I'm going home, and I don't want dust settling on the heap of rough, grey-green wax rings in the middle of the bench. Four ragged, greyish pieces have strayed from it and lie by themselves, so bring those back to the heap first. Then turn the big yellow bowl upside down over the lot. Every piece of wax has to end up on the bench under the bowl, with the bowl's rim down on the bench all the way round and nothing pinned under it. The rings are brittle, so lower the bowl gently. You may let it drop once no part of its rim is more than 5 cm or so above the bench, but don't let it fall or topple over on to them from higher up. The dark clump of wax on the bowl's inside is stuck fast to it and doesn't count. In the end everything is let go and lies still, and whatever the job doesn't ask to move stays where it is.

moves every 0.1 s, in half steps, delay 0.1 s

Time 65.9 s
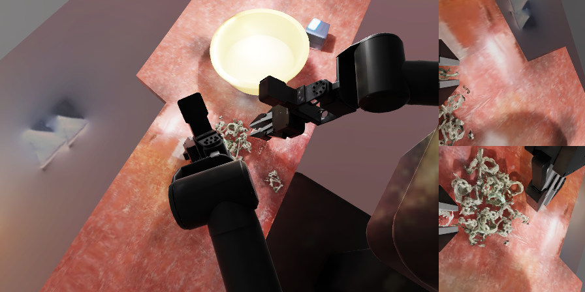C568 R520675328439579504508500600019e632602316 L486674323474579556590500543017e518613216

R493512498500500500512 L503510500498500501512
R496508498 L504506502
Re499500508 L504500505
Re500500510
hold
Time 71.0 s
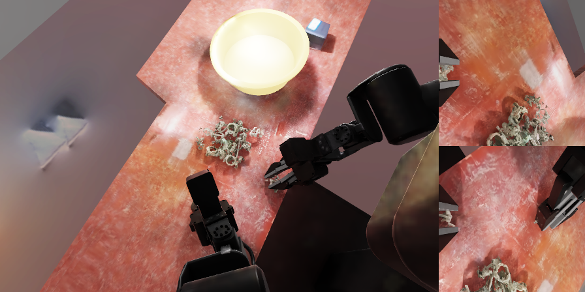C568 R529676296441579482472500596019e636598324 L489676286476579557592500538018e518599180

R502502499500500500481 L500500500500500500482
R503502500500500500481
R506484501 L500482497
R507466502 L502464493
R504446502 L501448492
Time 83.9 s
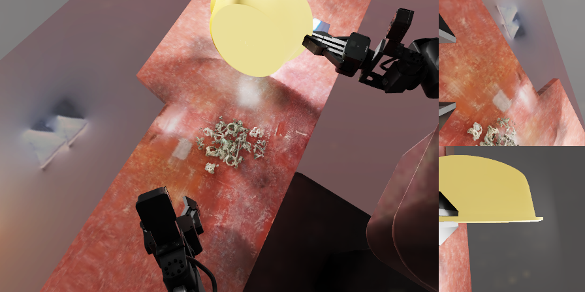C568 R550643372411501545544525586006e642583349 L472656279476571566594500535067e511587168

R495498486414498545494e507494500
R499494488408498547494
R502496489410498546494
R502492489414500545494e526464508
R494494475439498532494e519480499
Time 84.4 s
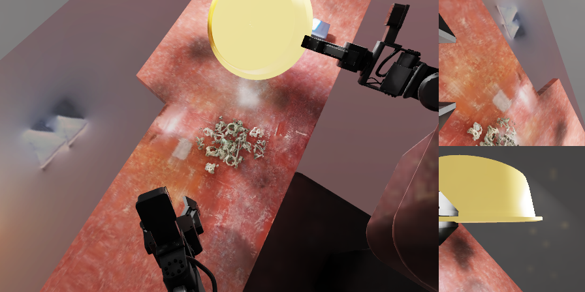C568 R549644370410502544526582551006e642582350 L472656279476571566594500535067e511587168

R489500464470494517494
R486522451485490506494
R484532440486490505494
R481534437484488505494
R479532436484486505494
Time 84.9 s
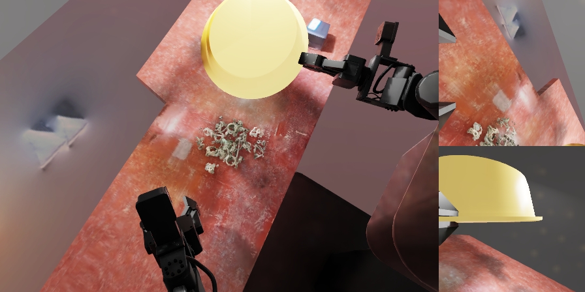C568 R546649358407502536515593534006e643583347 L472656279476571566594500535067e511587168

R480532438484488505494
R480532435485488506494
R480530435485486506494
R479528434484486505494
R480522443485488503494e494518475
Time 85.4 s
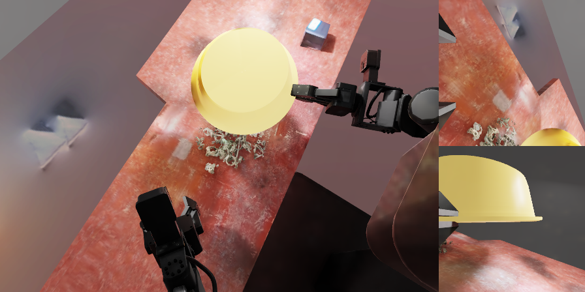C568 R541656342403503525508597521006e641589342 L472656279476571566594500535067e511587168

R481520440484486505494e494518475
R484522440482486506494
R486518446486488505494
R482516449486490505494
R482516449485488503494
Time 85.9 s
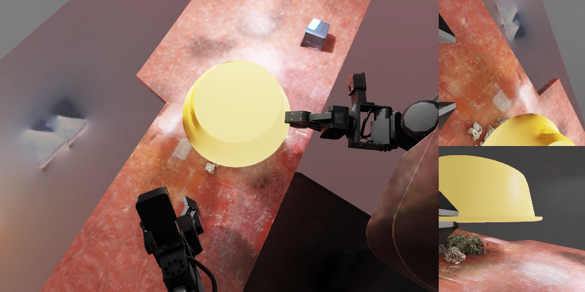C568 R537661327401501513503600508006e638593338 L472656279476571566594500535067e511587168

R483516453487490502494
R489510471492494503494
R492512476494494499494
R493516480495494496494
R494512485
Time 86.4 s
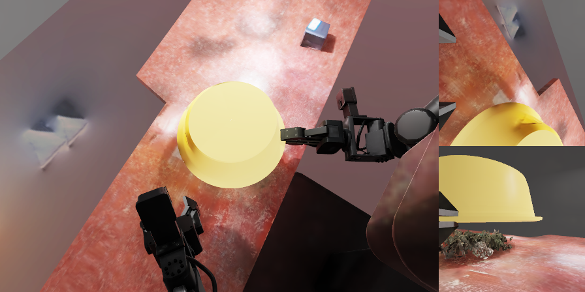C568 R534665319400503507503600500006e636595336 L472656279476571566594500535067e511587168

R497512492498500494494
R499514496499500491494
R499508498
R499510498499500496494
R499514498500500493494
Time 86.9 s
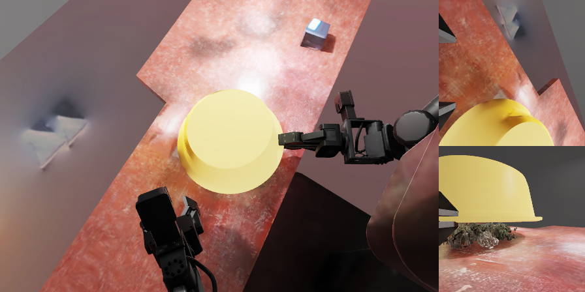C568 R534668318401508506508600499006e635596336 L472656279476571566594500535067e511587168

R499512498500500493494
R499506498
R499504498500500497494
hold
hold
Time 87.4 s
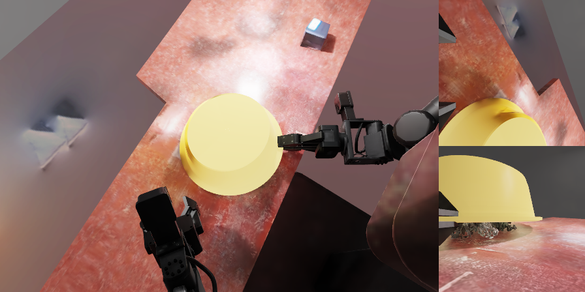C568 R534671318401513507513599499006e635596336 L472656279476571566594500535067e511587168

R498498497
R498498497
R497498500
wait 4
R500498500500500500514
R500500500500500500510
R500500500500500500508
hold
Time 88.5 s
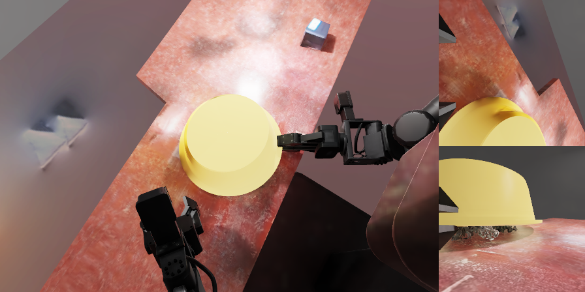C568 R534670318401512507512599499015e635596336 L472656279476571566594500535067e511587168

hold
hold
R503504500500500493500
R503508500498500487500
R504508499498498477500
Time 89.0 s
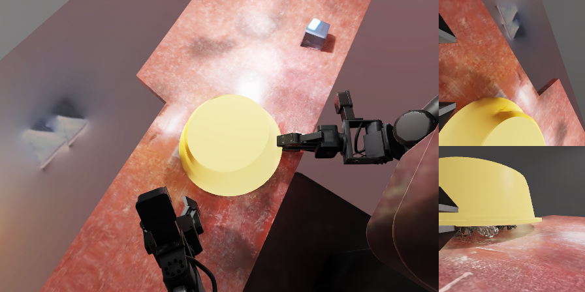C568 R534671318402517507517599499015e636595337 L472656279476571566594500535067e511587168

R506512498498500467500
R508508497497500465500
R507508493495500466500
R519502496498500477500
R529496496498500487500
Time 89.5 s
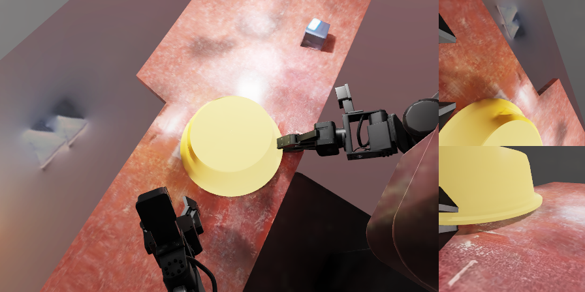C568 R536674318410544506544590497015e639590342 L472656279476571566594500535067e511587168

R542478494497500485519
R548456495498500484519
R549434492499498481538
R550424491496500478528
R539436492497500485528e528446522
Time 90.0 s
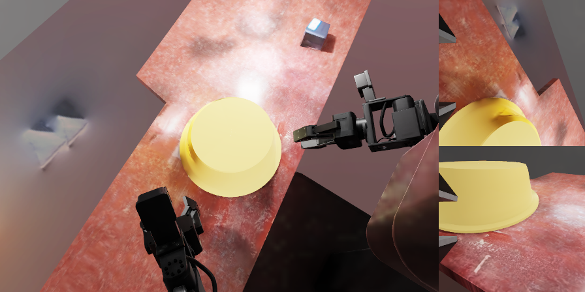C568 R547663318419558506558582497055e645581348 L472656279476571566594500535067e511587168

R527456490497500490515e523462511
R515482497498500494509
R504492499
hold
hold
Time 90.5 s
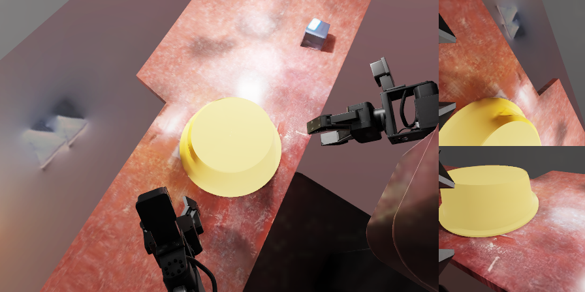C568 R550658317421561505561579496069e648574351 L472656279476571566594500535067e511587168

hold
hold
hold
hold
hold
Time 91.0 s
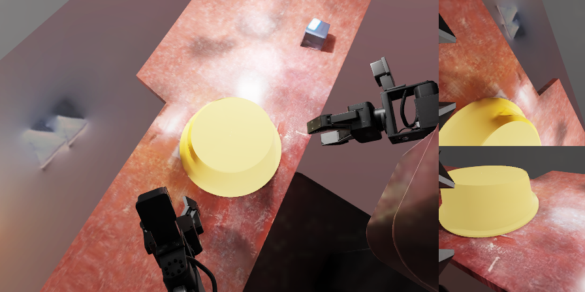C568 R550658317421561505561579496069e648574351 L472656279476571566594500535067e511587168

hold
hold
hold
hold
hold
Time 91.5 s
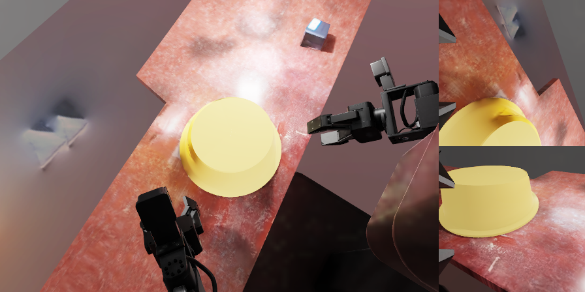C568 R550658317421561505561579496069e648574351 L472656279476571566594500535067e511587168

hold
hold
hold
hold
hold
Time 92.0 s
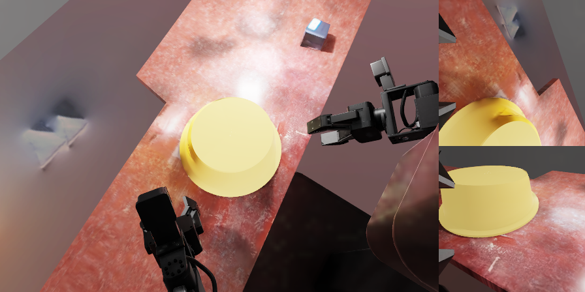C568 R550658317421561505561579496069e648574351 L472656279476571566594500535067e511587168

done
